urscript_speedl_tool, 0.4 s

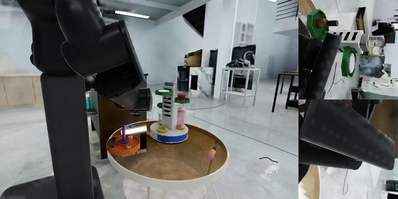R -67 223 829, -6 36 93, 100 3 5, 48. L -62 155 824, 92 20 -34, -34 -1 -94, 48. Camera 377, 0 21 98, 100 -1 0

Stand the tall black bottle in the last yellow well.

speedl(in_tool([0.002, -0.001, 0.001, 0.01, 0.01, 0.00]), a=5) # right
rq_move(167) # right
speedl(in_tool([0.000, 0.000, 0.000, 0.00, 0.00, 0.00]), a=5) # left
rq_move(157) # left
